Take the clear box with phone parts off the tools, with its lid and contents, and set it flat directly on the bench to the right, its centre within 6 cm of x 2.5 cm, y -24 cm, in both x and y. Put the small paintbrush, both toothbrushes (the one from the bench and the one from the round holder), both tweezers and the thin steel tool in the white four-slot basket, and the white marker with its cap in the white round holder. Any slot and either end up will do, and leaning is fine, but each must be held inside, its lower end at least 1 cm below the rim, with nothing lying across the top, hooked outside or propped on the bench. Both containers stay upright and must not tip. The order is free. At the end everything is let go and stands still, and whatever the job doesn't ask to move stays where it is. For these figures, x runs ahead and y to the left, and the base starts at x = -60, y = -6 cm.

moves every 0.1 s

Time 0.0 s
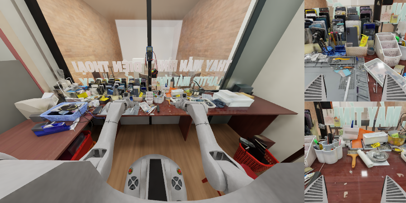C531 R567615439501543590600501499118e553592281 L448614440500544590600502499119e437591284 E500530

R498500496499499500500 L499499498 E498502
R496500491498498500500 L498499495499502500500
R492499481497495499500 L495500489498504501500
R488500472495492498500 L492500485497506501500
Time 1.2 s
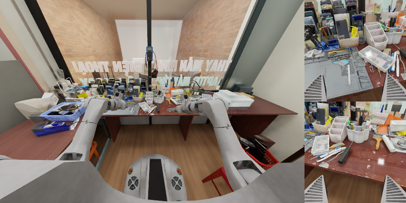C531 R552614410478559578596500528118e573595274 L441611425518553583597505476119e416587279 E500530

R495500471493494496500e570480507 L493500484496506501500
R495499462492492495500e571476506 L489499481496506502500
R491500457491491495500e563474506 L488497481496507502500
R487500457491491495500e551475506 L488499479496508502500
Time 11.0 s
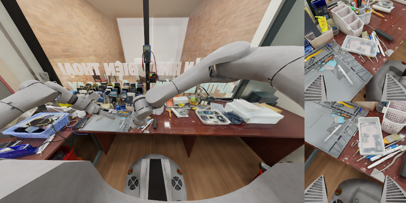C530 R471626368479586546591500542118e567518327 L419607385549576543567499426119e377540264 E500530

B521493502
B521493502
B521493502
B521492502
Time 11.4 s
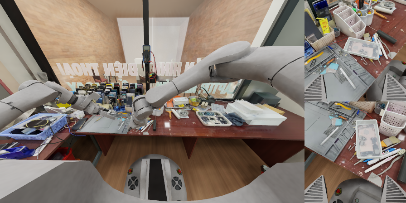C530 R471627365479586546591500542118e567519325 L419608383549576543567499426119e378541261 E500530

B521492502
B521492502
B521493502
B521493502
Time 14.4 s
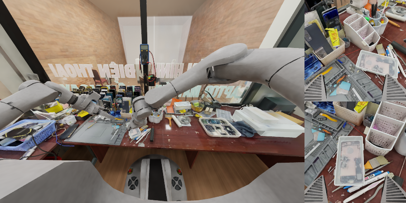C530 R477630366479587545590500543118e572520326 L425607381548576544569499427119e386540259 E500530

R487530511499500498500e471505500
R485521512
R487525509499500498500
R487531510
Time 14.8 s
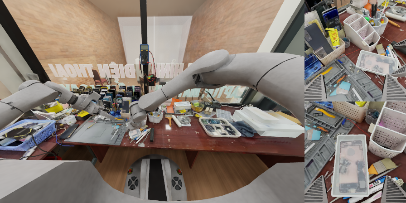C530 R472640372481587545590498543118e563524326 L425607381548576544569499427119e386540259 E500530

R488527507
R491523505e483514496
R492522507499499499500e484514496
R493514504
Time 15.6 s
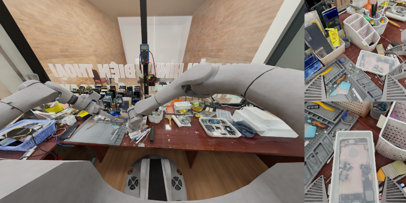C530 R469650375482588544590497543116e556531324 L425607381548576544569499427119e386540259 E500530

R500501499500500500491
R500501499500500500483
R500501499500499499483
R500501499500499499483
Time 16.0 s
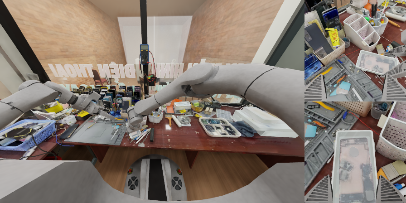C530 R468650375482588544590497543096e556531324 L425607381548576544569499427119e386540259 E500530

R500501500500500500483
R500501500500500500483
R501501500500500500491
R501500500500500500491
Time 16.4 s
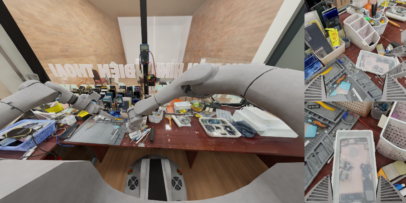C530 R468650375481588544590497544095e556531324 L425607381548576544569499427119e386540259 E500530

R500499500499500502491
R500498500498500504490
R500496499496500508490
R500494499494500512490
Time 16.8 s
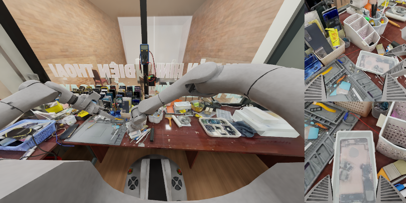C530 R468650375474588540590506544095e562531325 L425607381548576544569499427119e386540259 E500530

R500492500493500515490
R500491500492500516490
R502490501492501516490
R503490502493501516490e537511495
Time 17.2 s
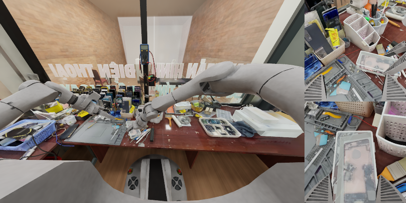C530 R467646375454583531585531542095e576531325 L425607381548576544569499427119e386540259 E500530

R502489501494501514490e533511494
R504490499493501512490
R504485493496500508490
R506481489498500505490
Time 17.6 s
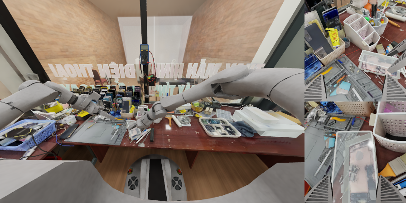C530 R469643373444579525580545539095e586534323 L425607381548576544569499427119e386540259 E500530

R504482489
R504486493
R504490494
R504491495
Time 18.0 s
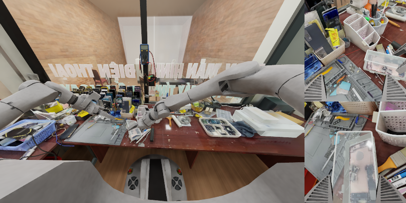C530 R470638367442578524579548538095e592531322 L425607381548576544569499427119e386540259 E500530

R503492497
R502494499e506501498
R502495499e506502498
R502496495
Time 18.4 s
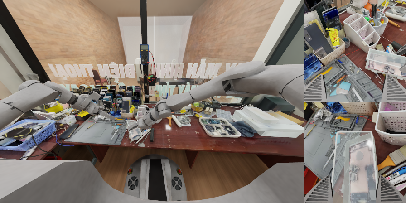C530 R472637365442578524579547538095e594530321 L425607381548576544569499427119e386540259 E500530

R502495495
R501494499
R500495502
R500497503
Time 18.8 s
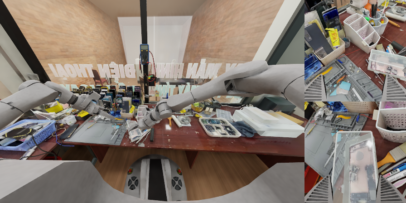C530 R472636364442578524579548538095e596530321 L425607381548576544569499427119e386540259 E500530

R500497503
R499497503
R499498501
hold
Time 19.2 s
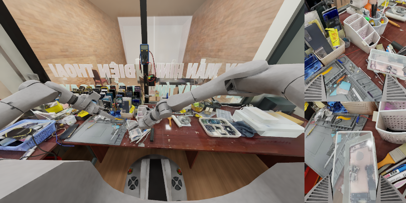C530 R472635364442577524579548538095e596530321 L425607381548576544569499427119e386540259 E500530

hold
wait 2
R503499499500503500490 L500500500500500500460
R506499497500505501490 L500500500500500500460
R517499493499508502490 L500500500500500500460
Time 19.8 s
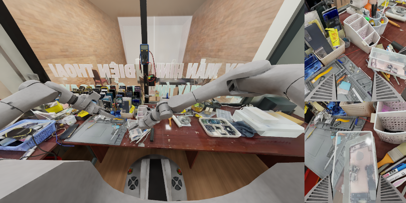C530 R474634364442577528580548535095e598530320 L425607381548576544569499427070e386540259 E500530

R528502491498511502490 L500500500500500500464
R534502493498509501490 L501501500499500501474
R537501496499506501490 L502501500499500501495
R535499500500504501490e530504480 L502499501
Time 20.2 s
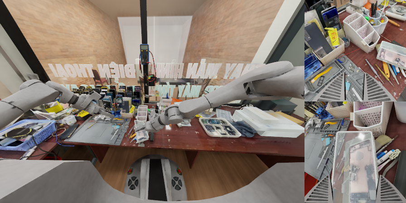C530 R486635361444577532583549526095e608530315 L426607381548576544568499427037e386540259 E500530

R533498500500503501490e529504478 L505501500499500502500
R537503497499503500490 L507503499497500503500
R538503497499503500490 L507501500498500503500
R536499499500503500490 L506498501498499503500
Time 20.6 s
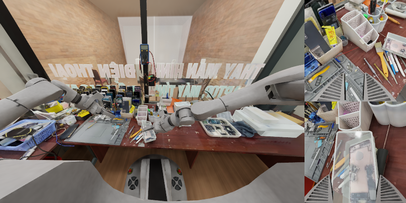C530 R502635361446576535584550522095e621530305 L429609380545579541568498427037e387539262 E500530

R536498499 L507502499497500503500
R535498498499502501490 L507499501498500503500
R536499499499503501490e523505468 L507499501498499503500
R536501500e521507467 L507500501498499504500
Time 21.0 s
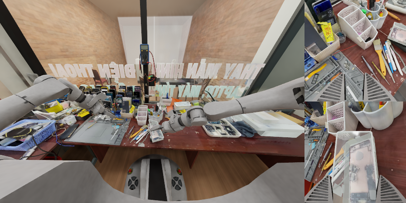C530 R516634361446576537584550520095e629530294 L432610380542583538569498428037e387538265 E500530

R536505497499503500490 L508500501498500503500
R535511499 L509498501498500503500
R532513502 L510499501498500503500
R531515504 L509498501498500502500
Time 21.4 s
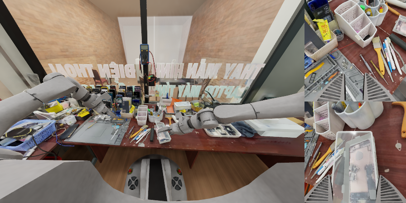C530 R529639361447576537585550518095e635531285 L435611379538586535569499428037e388538270 E500530

R525518504 L510499500498500503500
R521521504500501499490 L512500500497500504500
R513517499 L509498501
R504512498500501495490 L509496502499499502500
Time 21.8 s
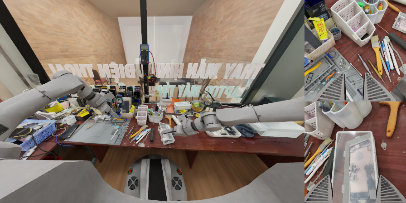C530 R537645363450577539586547518095e635532284 L438612379534589531569499428037e390537275 E500530

R501512499501500491490 L511502499497499503500e504492515
R497511496502499487490 L514501500497500504500e505489519
R496510496503500484490 L510495504498500505500
R494508496503499484490 L512496502498500504500
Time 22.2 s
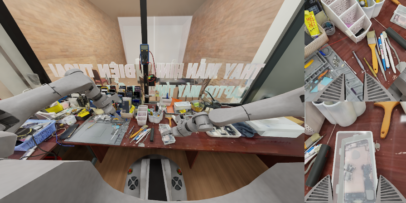C530 R538648364467584542594528519095e631532291 L445616376530592525569497428037e391532282 E500530

R494508495502499486490 L508492505499499503500
R495507495501499490490 L500488509500498503500
R495507495500499492490 L500489509501499503500
R498507496501500492490 L502492506500499503500
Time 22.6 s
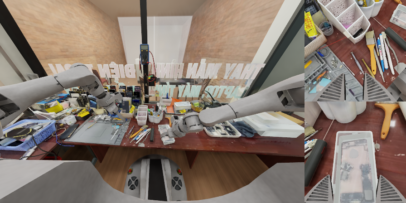C530 R537650364480587545597513519095e624532300 L447616377526594523570498428037e393523287 E500530

R498507496501500491490 L504497502
R497506496501499492490 L503492507501499502500
R497505496500499494490 L503499501499500502500
R500505498500500494490 L503496503499500502500
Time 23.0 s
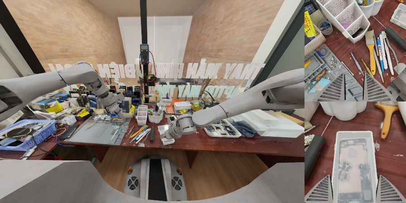C530 R537651363488588546598503520095e619533306 L448615377524595522570499429037e394519290 E500530

R500504498500500496490e489495511 L502498501
R500504498e494494507 L500495504
hold
hold
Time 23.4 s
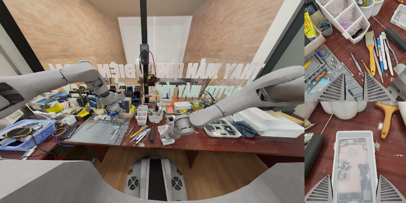C530 R537652363491588547598499520095e616532309 L449614378523595522570499429037e395517291 E500530

R501502499
R501502499
hold
hold
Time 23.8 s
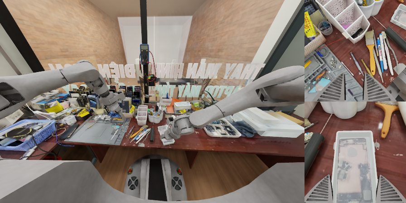C530 R537652363491588547598500520095e616532309 L449615378523595521570499429037e396517292 E500530

R500500499500500500520 L500500499
R500500500500500500520 L501501500499499501500
R500492500500500500513 L504502500498499502500
R500484500e499480504 L506497505499499502500
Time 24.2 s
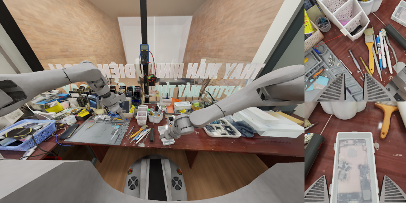C530 R537651362491588546598500520112e617530309 L450617377521596519571498430037e397515294 E500530

R500473503501500501500e502473501 L507496506499498502500
R497462510504499502500 L506497505498498503500
R499470507503500502500 L505496506
R502477514507500503491 L506494508500499502500
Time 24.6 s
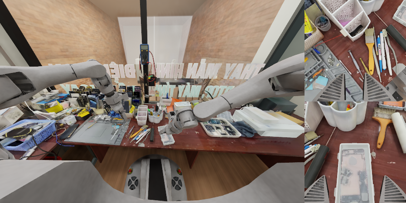C530 R537640366489586550598501520110e619522307 L452617377517597516573498431037e402510299 E500530

R503477524511499505491e512489489 L507500503498499502500
R502483519508500505483e507489493 L505497505
R500481525510500506483 L505498503499499501500
R501482530513499507483 L506502501498498502500e515487512
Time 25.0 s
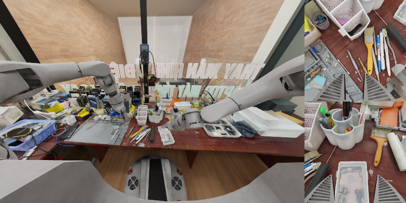C530 R537632376481576562597506522083e623520304 L453618377514598513574498433037e406507303 E500530

R502487523510500506483 L505499504499499502500e514486510
R504489523510500506483 L508494510500499502500
R503486529513500507483 L509498506499499502500
R505490523510501506483 L506501501498499502500
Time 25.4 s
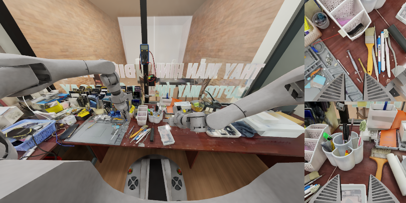C530 R538626387474563573596511524053e626524299 L455618379511599511575499434037e411503308 E500530

R505491522509500506483 L506502500498499501500e515488508
R504487527512499506489 L505501502498499502500e518485509
R505490523510500505500 L508494510
R505494517507500505500 L507497506500499501500
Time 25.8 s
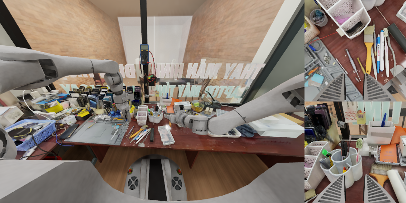C530 R539621397469549581595515527039e628528297 L457619379508599508576499436037e417500311 E500530

R503493516507500505500 L505500502e515490506
R503493515507501504500 L504501501499499501500e516487505
R501496511505500503500 L508494508
R500497508504499502500 L506497506500500500500
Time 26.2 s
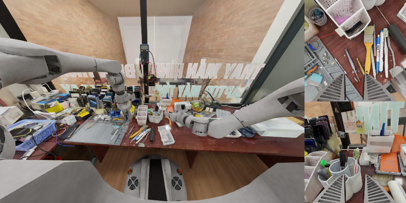C530 R540618402467541585594517528039e627532297 L458619378507600507577499437037e421497312 E500530

R500497506503500501500e501509496 L503500502e512491503
R499497505503500501500e501509497 L502501500e512488502
R503502504502500501500 L507495506
R502499505502500502500 L506496505501500500500
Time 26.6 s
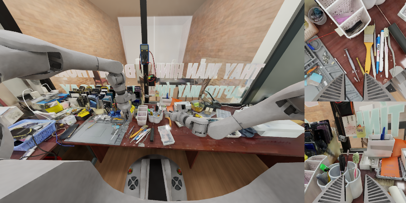C530 R539617405466537586594518530039e627535296 L458620379506600506577499437037e425494313 E500530

R501497505502500502500 L504499502e512491502
R501497505502500501500 L502500501e513489502
R500498503 L506495507
L502500501
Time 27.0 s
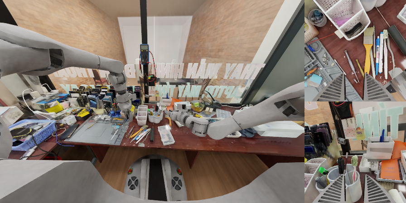C530 R540616407465535587594519530039e627536296 L459619379506600506577499437037e427491314 E500530

L499502499
L499502499
hold
hold
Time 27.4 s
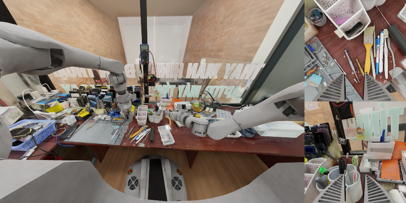C530 R540616407465534587594519530039e627536296 L459619379506600506577499437037e428491314 E500530

hold
hold
hold
R497504509
